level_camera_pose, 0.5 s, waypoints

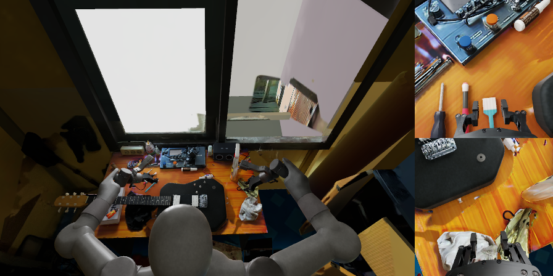R 217 1012 591, -48 87 16, 31 0 95, 36. L -336 1111 707, 39 77 50, 79 0 -61, 35. Camera 1165, 0 73 69, 100 0 0
R554753398452587516531500595036 L416778427539577550579500439035

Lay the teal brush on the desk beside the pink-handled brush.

R554753398452587515531500595036 L416765427540577551579500438036
